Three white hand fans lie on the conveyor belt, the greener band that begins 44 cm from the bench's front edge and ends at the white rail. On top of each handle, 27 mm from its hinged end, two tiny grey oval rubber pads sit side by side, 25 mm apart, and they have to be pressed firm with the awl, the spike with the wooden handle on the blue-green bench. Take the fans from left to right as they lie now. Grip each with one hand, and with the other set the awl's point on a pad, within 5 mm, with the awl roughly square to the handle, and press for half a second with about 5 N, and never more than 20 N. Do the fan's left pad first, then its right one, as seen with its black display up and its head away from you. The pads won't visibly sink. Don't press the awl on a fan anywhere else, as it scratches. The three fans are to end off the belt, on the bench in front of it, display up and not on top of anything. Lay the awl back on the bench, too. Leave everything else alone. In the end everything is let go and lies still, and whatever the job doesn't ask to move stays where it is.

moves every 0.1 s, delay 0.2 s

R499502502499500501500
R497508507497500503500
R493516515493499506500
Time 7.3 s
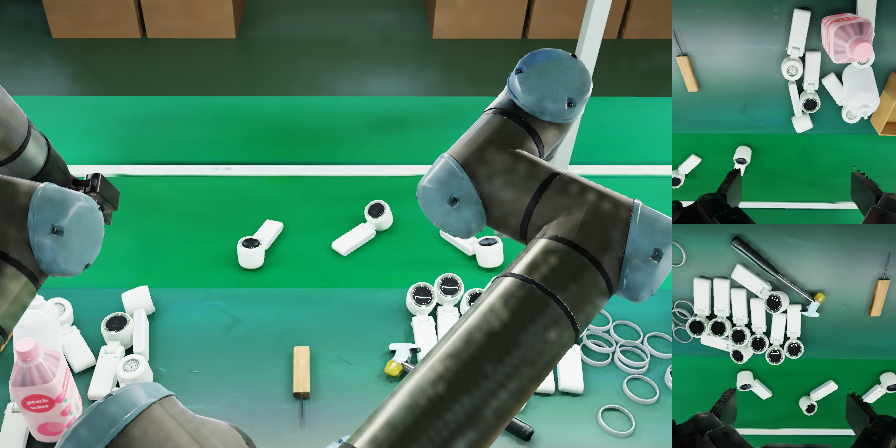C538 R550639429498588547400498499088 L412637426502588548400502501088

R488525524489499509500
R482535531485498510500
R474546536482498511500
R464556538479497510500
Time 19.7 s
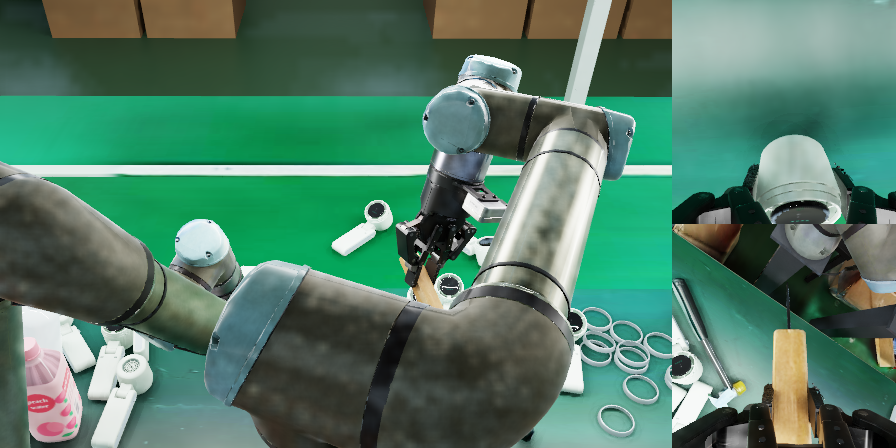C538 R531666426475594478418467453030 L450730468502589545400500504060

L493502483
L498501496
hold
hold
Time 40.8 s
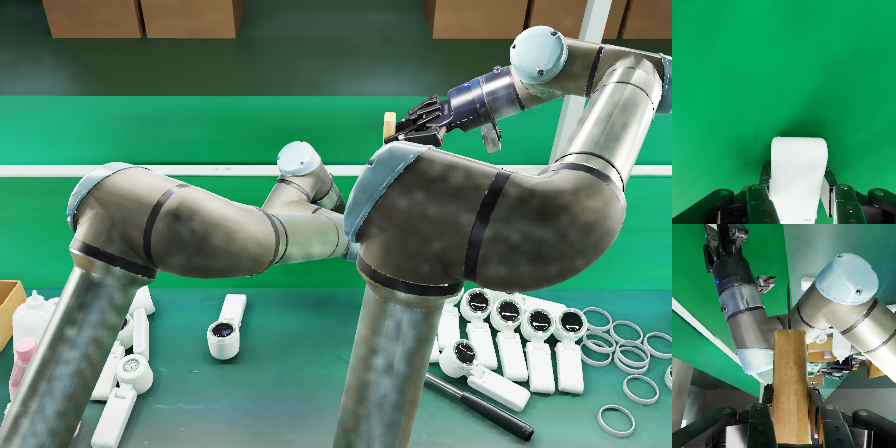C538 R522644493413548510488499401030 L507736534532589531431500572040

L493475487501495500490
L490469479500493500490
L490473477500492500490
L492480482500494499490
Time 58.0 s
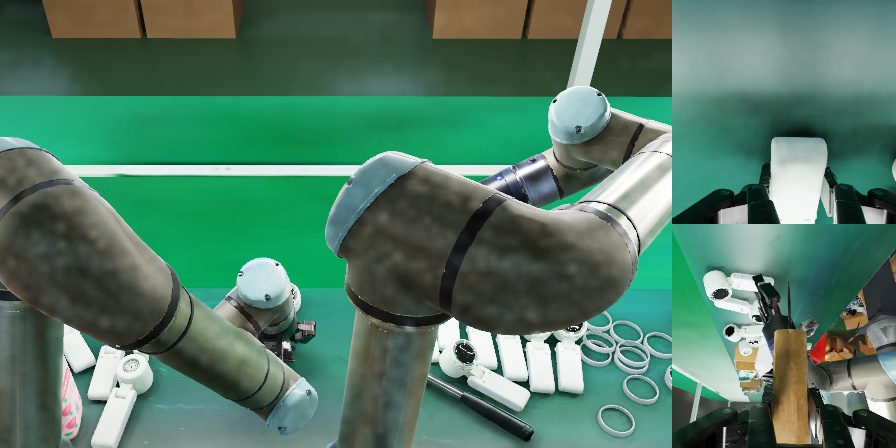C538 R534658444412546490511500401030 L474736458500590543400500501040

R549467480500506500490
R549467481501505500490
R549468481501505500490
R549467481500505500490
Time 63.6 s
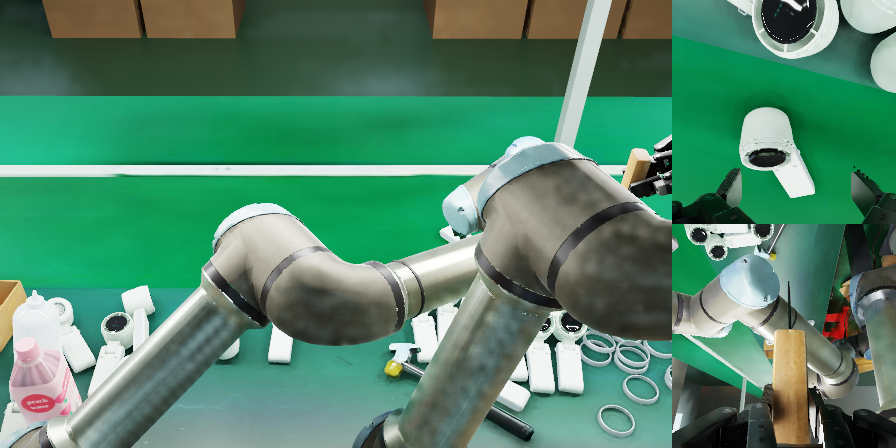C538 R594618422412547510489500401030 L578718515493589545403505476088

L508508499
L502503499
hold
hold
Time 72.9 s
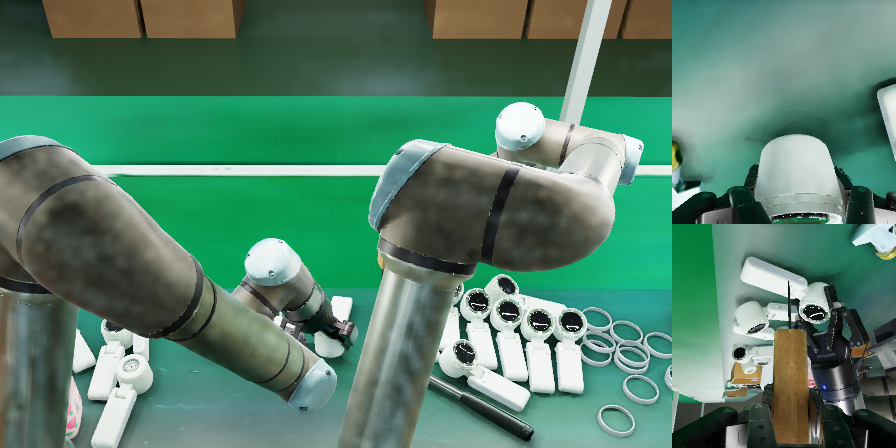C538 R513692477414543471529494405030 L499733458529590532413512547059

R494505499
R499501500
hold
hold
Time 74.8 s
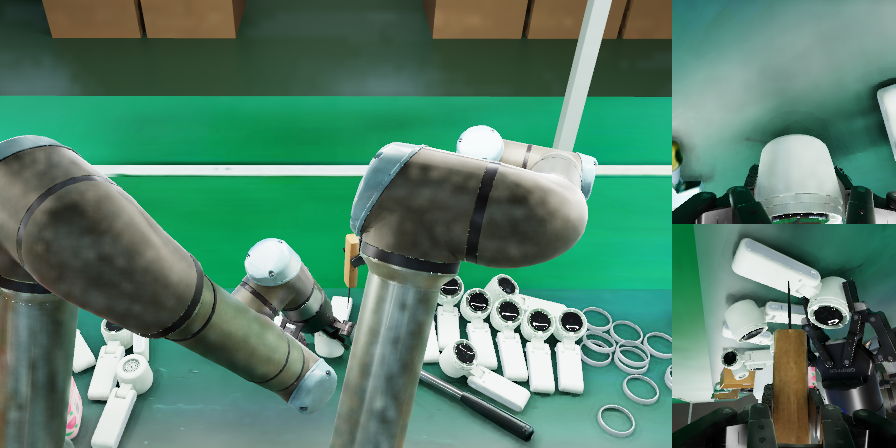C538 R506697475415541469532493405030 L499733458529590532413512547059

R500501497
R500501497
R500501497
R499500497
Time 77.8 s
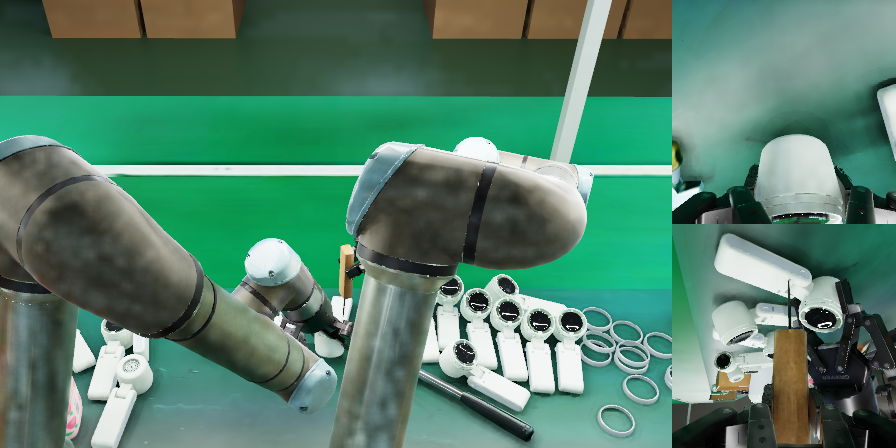C538 R504700470415541469532493405030 L499733458529590532413512547059

R499500499
R498500499
R498500499
hold
R499501499
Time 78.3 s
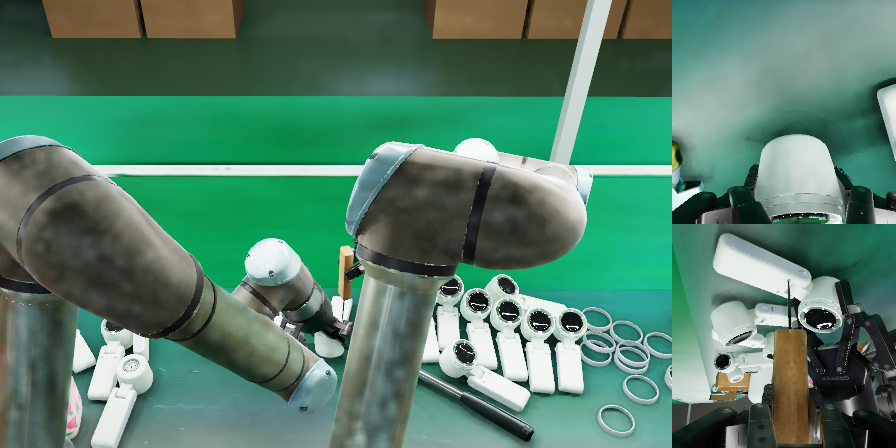C538 R503700470415542469532493405030 L499733458529590532413512547059

hold
hold
R499501499
hold
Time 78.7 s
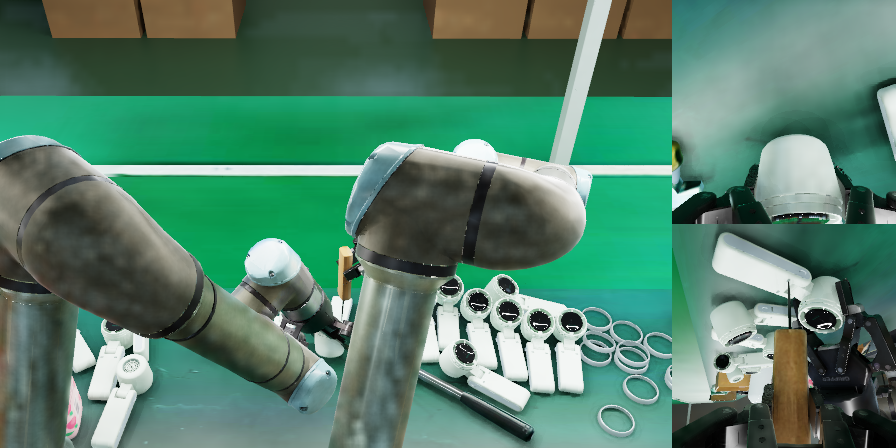C538 R503700470415542469532493405030 L499733458529590532413512547059

R500500500
hold
hold
hold
R500501500
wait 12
R500499500
R500497500
R493493502
R486489504
R486491504
R492496502
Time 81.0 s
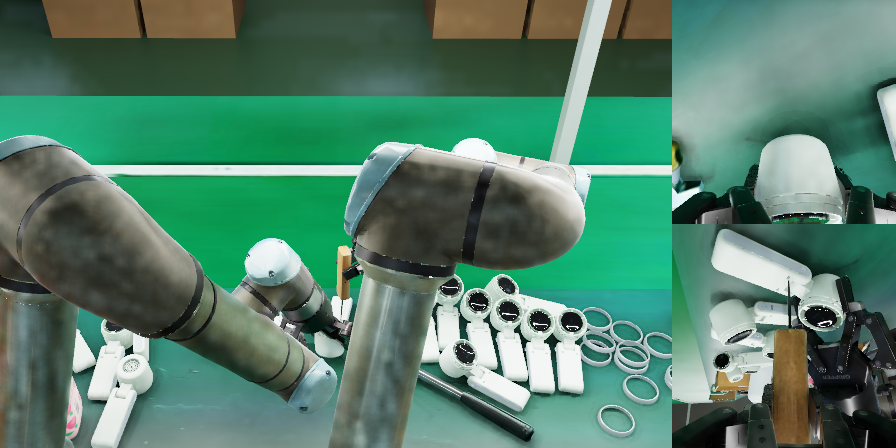C538 R501699470415541468532493405030 L499733458529590532413512547059

R496500501
R496500501
R497500501
R498500500
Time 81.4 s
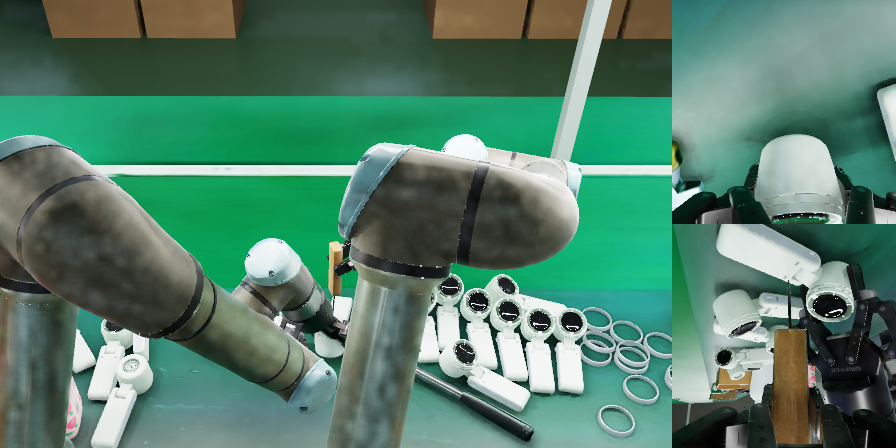C538 R498698471415542468532493405030 L499733458529590532413512547059

R498501500
R498502500
R498502501
R498502501
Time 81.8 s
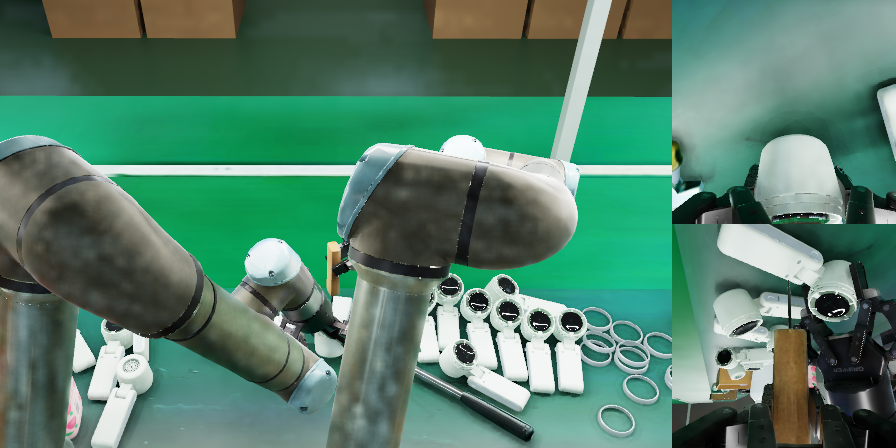C538 R498698471415542469532494405030 L499733458529590532413512547059

R499503500
R499503500
R500503500
R500502500
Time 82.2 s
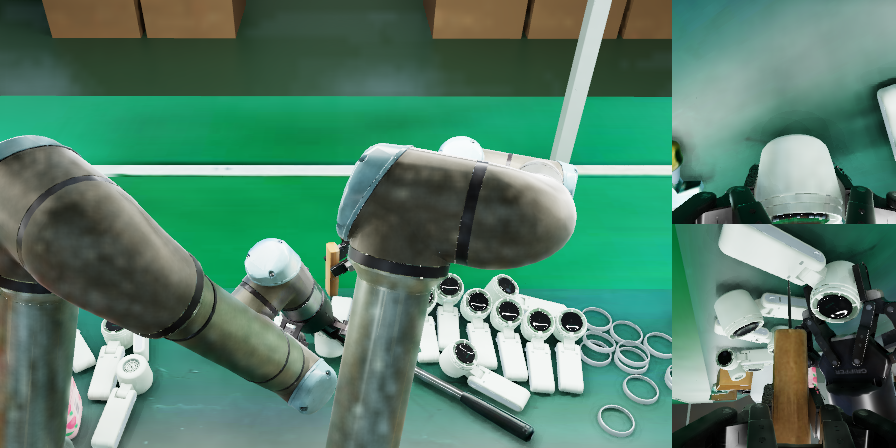C538 R497699471415542469532494405030 L499733458529590532413512547059

R500502500
R500503500
R500502500
R500502499
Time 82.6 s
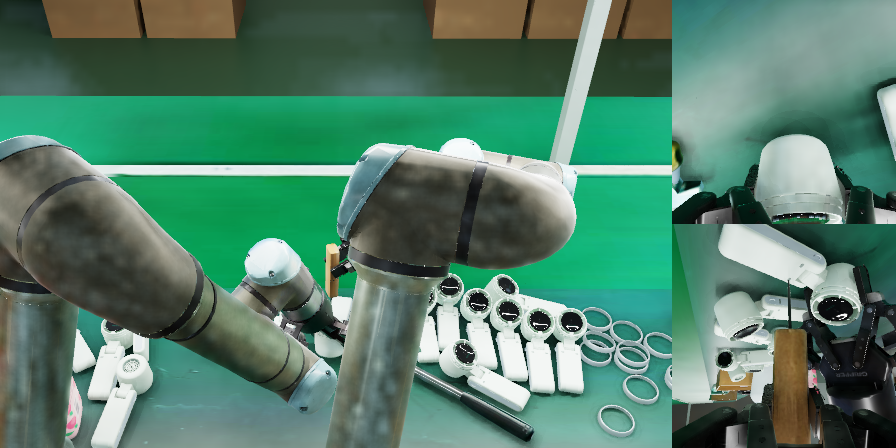C538 R497700471415542469532494405030 L499733458529590532413512547059

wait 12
R500495498
R499489497500500499490
R502474491502501496490
R504463487503501492490
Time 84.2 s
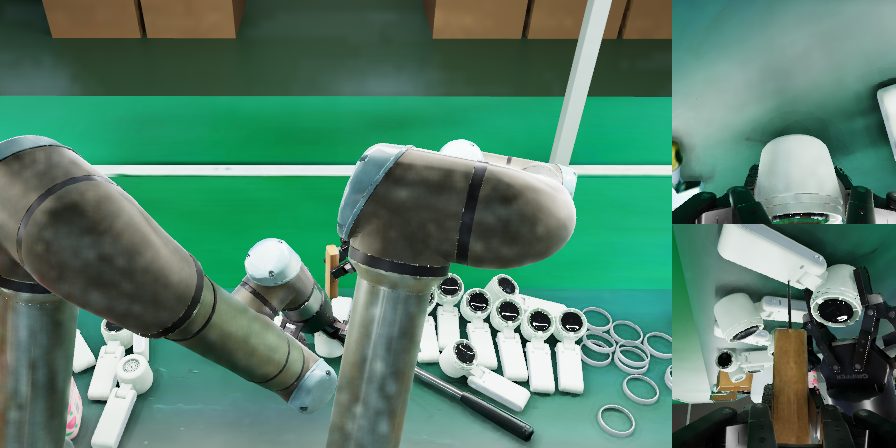C538 R497699471415542468532493405030 L499733458529590532413512547059

R510453481505501488490
R514452478506501486490
R516452477507501485490
R515455478506501485490
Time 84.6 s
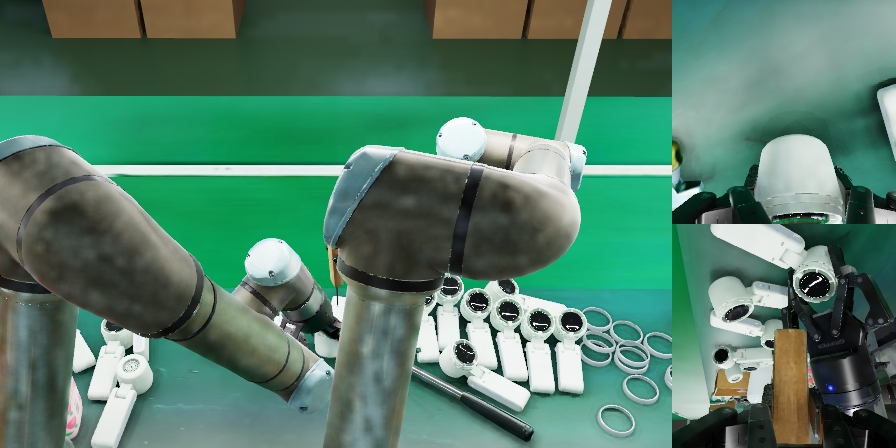C538 R500684465421554472530495405030 L499733458529590532413512547059

R511466484505501489490
R508476488503501493490
R504489495502501497490
R502495497
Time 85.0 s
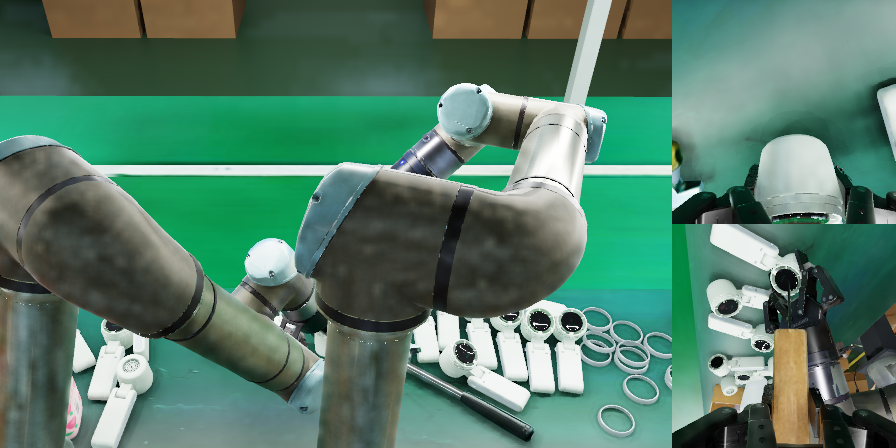C538 R505671459429567477528497404030 L499733458529590532413512547059

hold
hold
hold
L500500500500499500519
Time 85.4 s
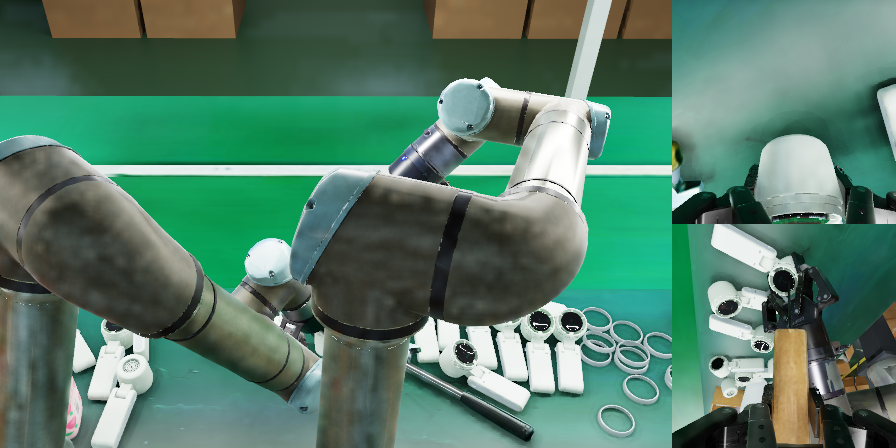C538 R505670458430568478528497404030 L499733458529590532413512547059

L500500500500499500519
L500492500500500500519
L500485499500500500515
L498469501
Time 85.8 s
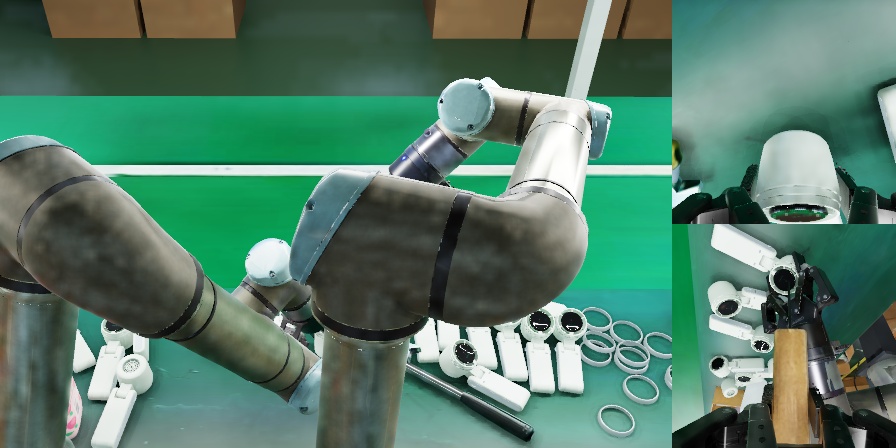C538 R505670458430568478528497404030 L499733458529590532412511547075

L495459503
L483453510
L472457515
L461461521
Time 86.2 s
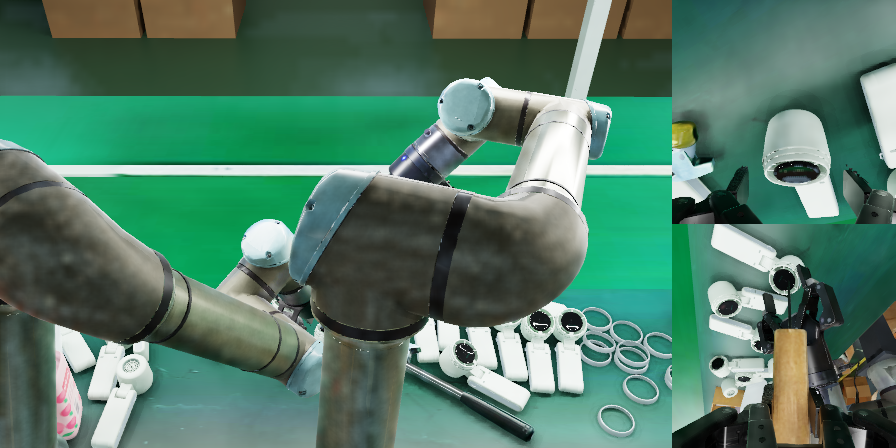C538 R505670458430568478528497404030 L497720458529590532412511547078

L458463522
L456464523
L456464523
L456464523
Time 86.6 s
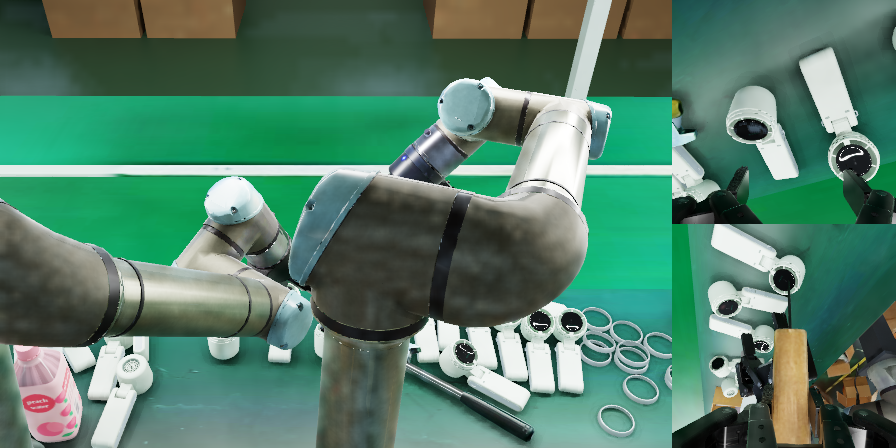C538 R505670458430568478528497404030 L482706466529590532412512547078

L456464523
L456464523
L456464523
L456464523
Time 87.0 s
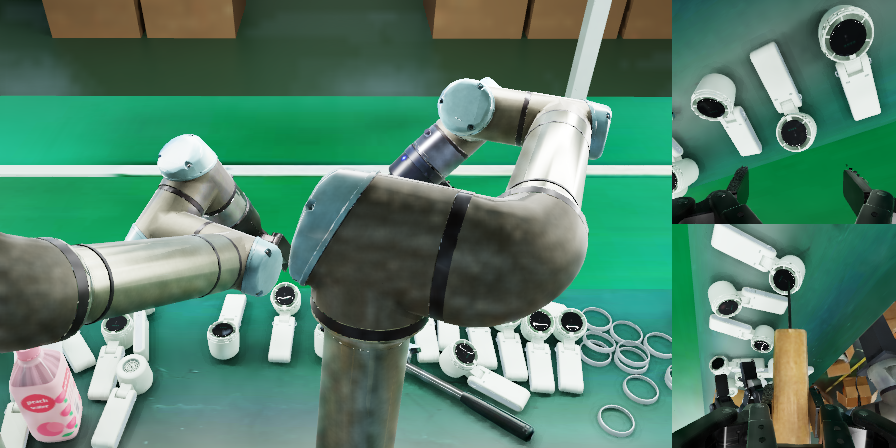C538 R505670458430568478528497404030 L465693474529590532412512547078

L456464522
L456464522
L456465523
L457467523
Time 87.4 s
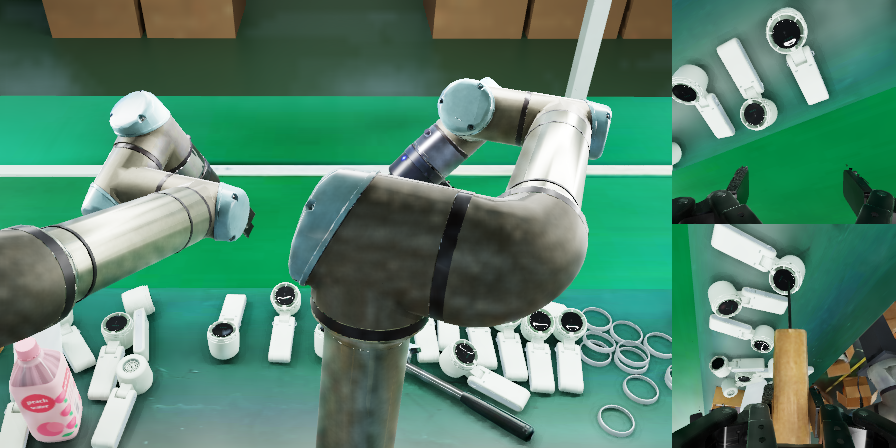C538 R505670458430568478528497404030 L449680481529590532412512547078

L459469521
L469477515
L478484511
L490494505
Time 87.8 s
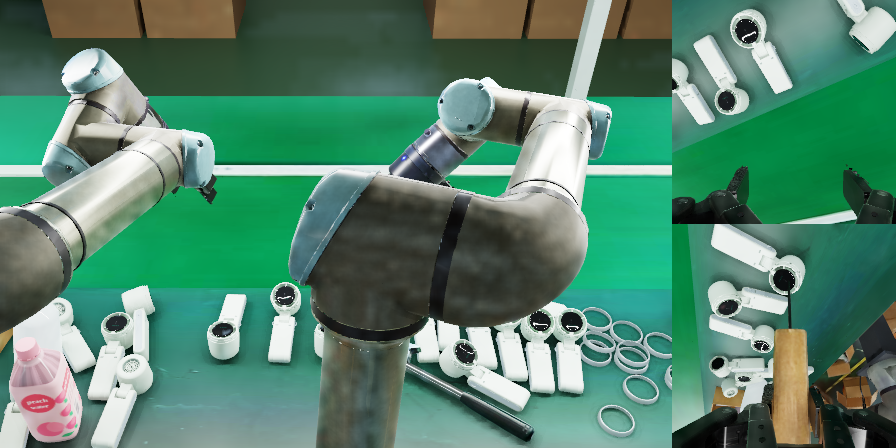C538 R505670458430568478528497404030 L434668489529590533412512547078

L495497503
hold
hold
R498503499499499499490
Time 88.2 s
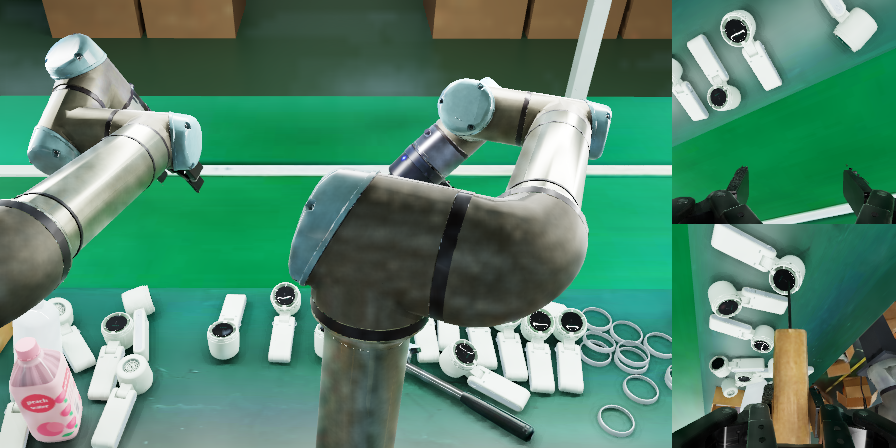C538 R505670458430568478528497404030 L432667490529590533412512547078

R494510496497498496490
R488522490494496492490
R482535485492495488490
R477545480491494484490
R475551476490494480490
R474556473491494476490
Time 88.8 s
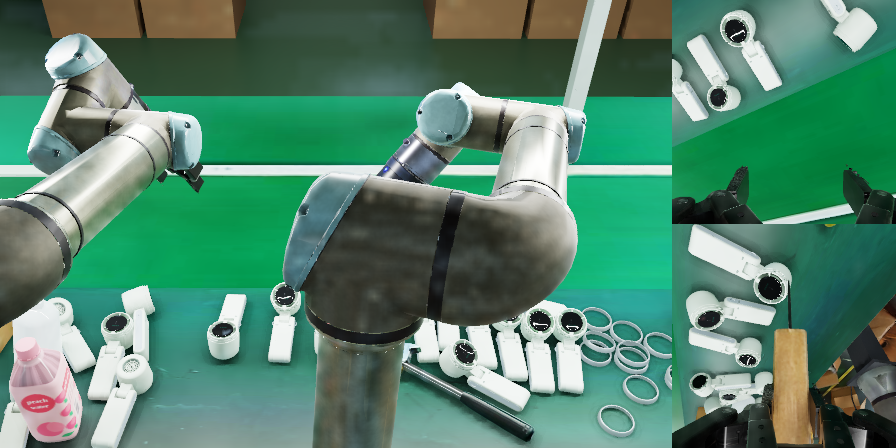C538 R500681453442575469532486406030 L432667490529590532412512547078

R475559472493494472490
R475560472496495470490
R477559472499496469490
R479556473503498468490
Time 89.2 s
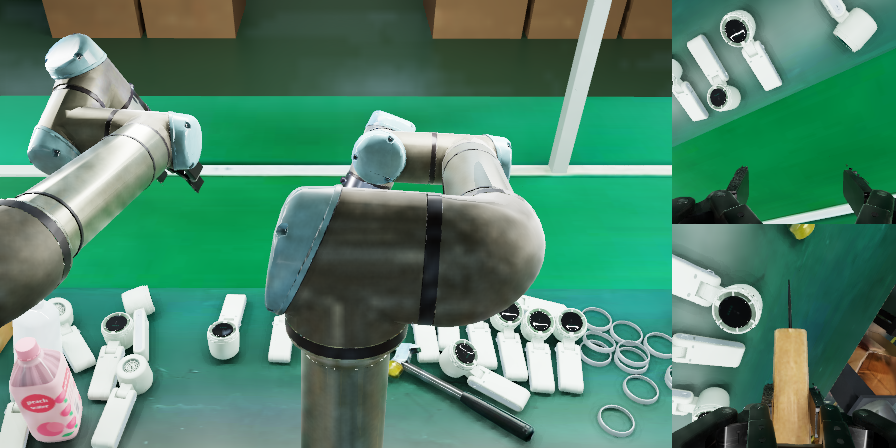C538 R491701443472587459530467410030 L432667490529590532412512547078

R481552475507498468490
R482546478511500470490
R483540480514500473490
R484533482517501476490
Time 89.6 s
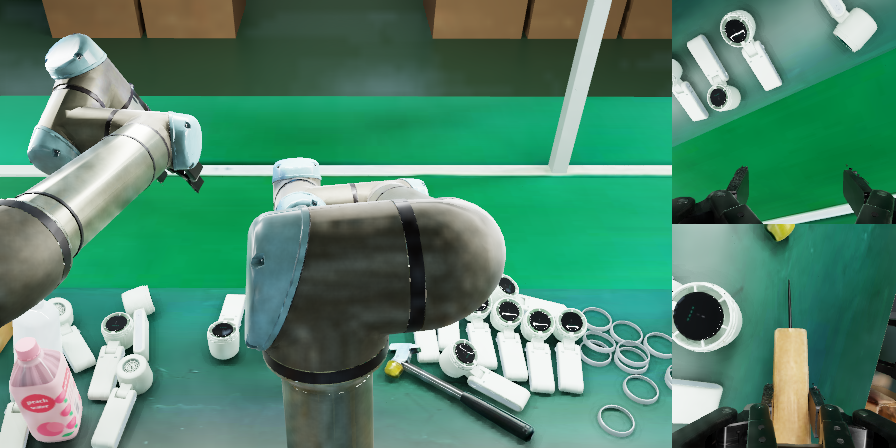C538 R484720433509594467518465408030 L432667490529590532412512547078

R485526484518501479490
R486520486518501483490
R488515488517501487490
R490511490515501490490
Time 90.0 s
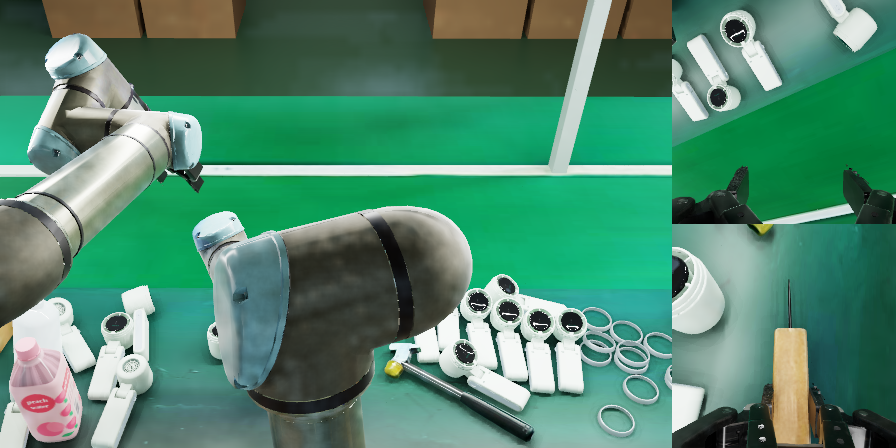C538 R478730427534593488510484402030 L432667490529590532412512547078

R493507492511501493490
R496504495507500496490
R498502498503500498490
hold
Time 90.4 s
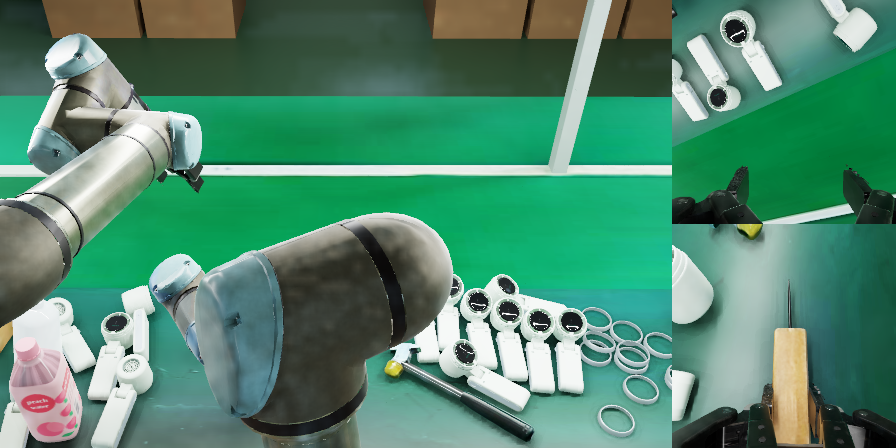C538 R475733424543590503508499400030 L432667490529590532412512547078

hold
hold
hold
R500503500
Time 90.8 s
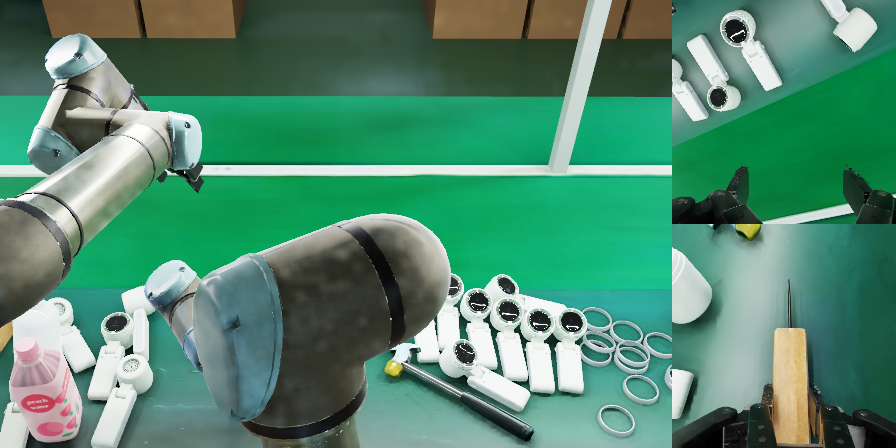C538 R475734424544590503508500400030 L432667490529590532412512547078

R500506500
R500507500
R501506499
R501504499
R501503499
R500502499
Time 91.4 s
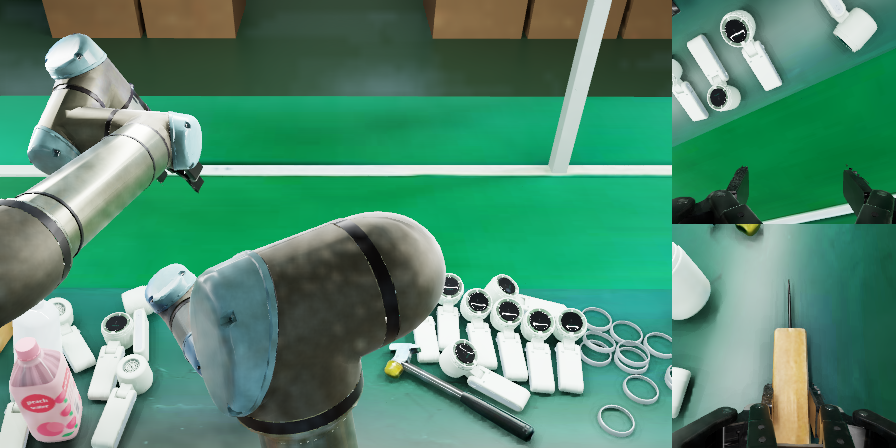C538 R475736424544590504508500400030 L432667490529590532412512547078

hold
R500501500500500500528
R500500500500500500528
R500495500500500500528
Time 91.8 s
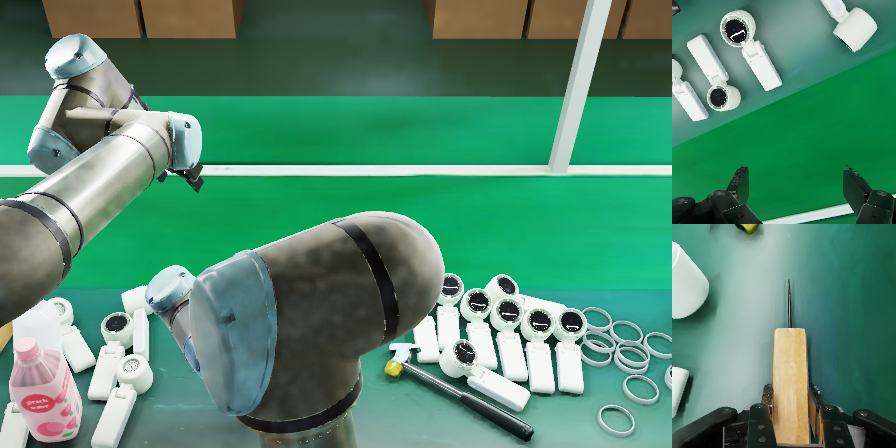C538 R475736424544590503508500400030 L432667490529590532412512547078

R501490500500500500520
R500476500500500500507
R500465501
R500458501
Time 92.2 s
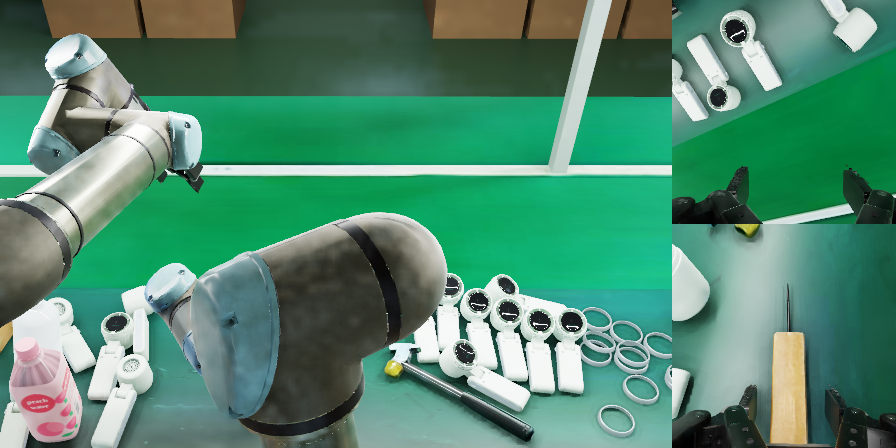C538 R475733424544590503508500400058 L432667490529590532412512547078

R500459501
R500469500
R500478501
R500490500
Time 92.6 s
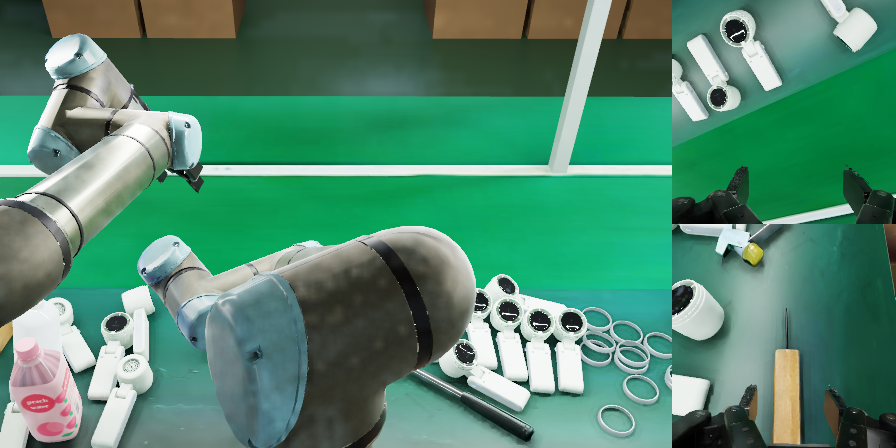C538 R475719424544590503508500400058 L432667490529590532412512547078

R500495501
hold
hold
hold
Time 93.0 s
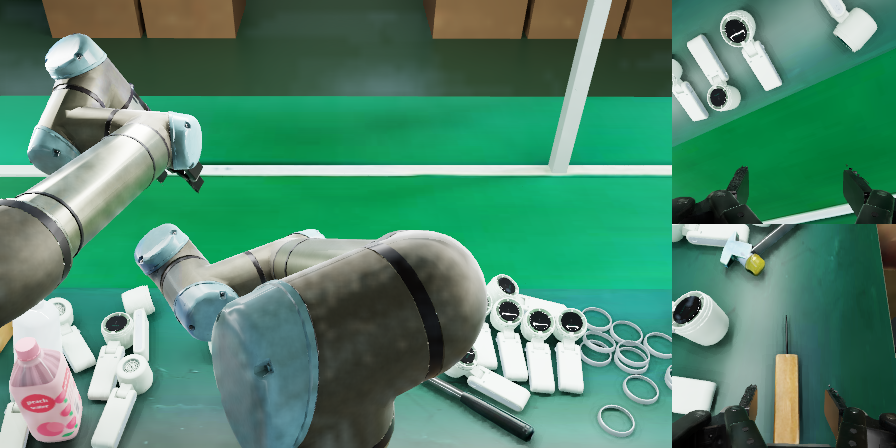C538 R475716424544590503508500400058 L432667490529590532412512547078

hold
hold
hold
hold
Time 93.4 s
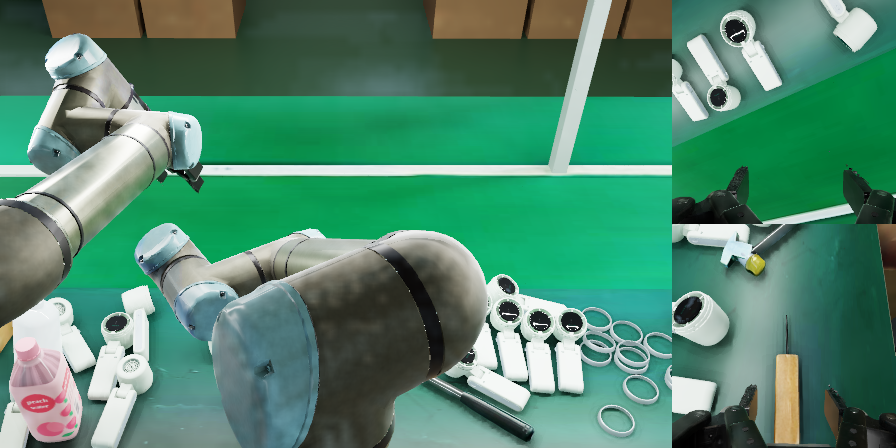C538 R475716424544590503508500400058 L432667490529590532412512547078

hold
hold
hold
hold
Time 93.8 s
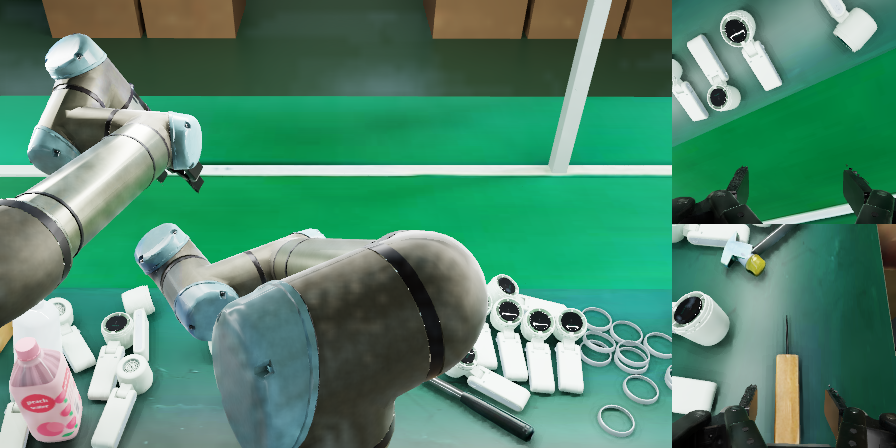C538 R475716424544590503508500400058 L432667490529590532412512547078

hold
hold
hold
hold
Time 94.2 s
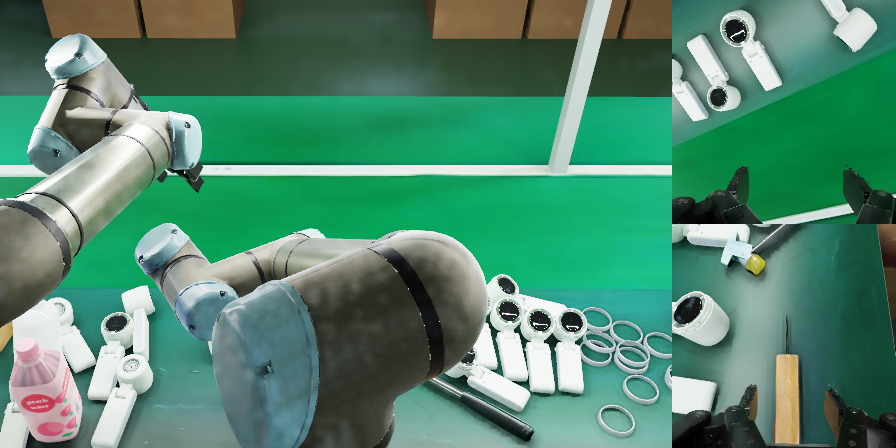C538 R475716424544590503508500400058 L432667490529590532412512547078

done
